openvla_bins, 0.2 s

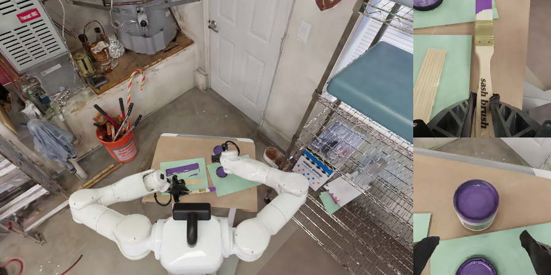R 93 110 1422, -8 -2 100, 99 -10 8, 84. L -113 307 1354, 56 39 73, 14 82 -56, 18. Camera 1349, 1 -56 -83

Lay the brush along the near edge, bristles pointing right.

131 125 134 140 118 116 253 118 136 133 128 138 144 2
